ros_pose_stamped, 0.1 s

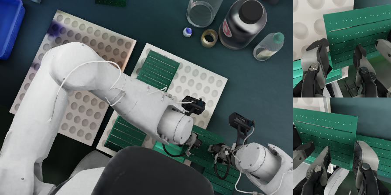R 280 -180 67, 1 36 -93, -1 -93 -36, 36. L 275 -96 65, 0 -36 -93, -1 -93 36, 37. Camera 181 18 1255, 14 6 -99, 41 -91 0
right_pose: {position: {x: 0.2802, y: -0.1796, z: 0.0674}, orientation: {x: -0.983, y: 0.003, z: -0.002, w: 0.184}}
right_gripper: {position: 0.0357}
left_pose: {position: {x: 0.2754, y: -0.0963, z: 0.0645}, orientation: {x: 0.983, y: -0.005, z: 0.001, w: 0.183}}
left_gripper: {position: 0.0367}

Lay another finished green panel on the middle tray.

right_pose: {position: {x: 0.2958, y: -0.1452, z: 0.0682}, orientation: {x: -0.982, y: -0.001, z: -0.001, w: 0.188}}
right_gripper: {position: 0.0350}
left_pose: {position: {x: 0.2939, y: -0.0703, z: 0.0683}, orientation: {x: 0.982, y: -0.009, z: 0.001, w: 0.191}}
left_gripper: {position: 0.0351}
